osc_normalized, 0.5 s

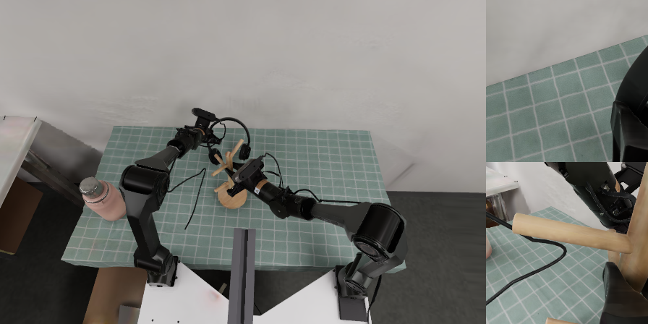R 281 93 263, 61 74 -29, 77 -64 0, 20. L 490 201 154, 65 -12 -75, -31 -94 -12, 10. Camera -130 31 1024, 50 3 -87, 6 -100 0

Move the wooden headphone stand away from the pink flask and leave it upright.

[0.000, 0.002, -0.006, 0.000, 0.000, 0.000, 1.00, 0.000, 0.000, 0.000, 0.000, 0.000, 0.000, 1.00]
